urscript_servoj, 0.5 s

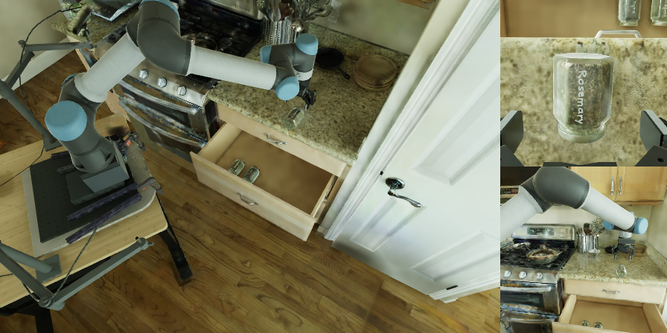R joints -199 -36 58 -113 -90 130, 807 -138 118, 0 0 -100, -51 86 0, 85. Camera 230 -829 1017, 24 48 -84, 88 -47 -1
servoj([-3.4754, -0.6197, 1.0147, -1.9660, -1.5702, 2.2764])
rq_move(1)

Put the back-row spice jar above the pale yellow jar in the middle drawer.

servoj([-3.4750, -0.5529, 1.0424, -2.0614, -1.5709, 2.3074])
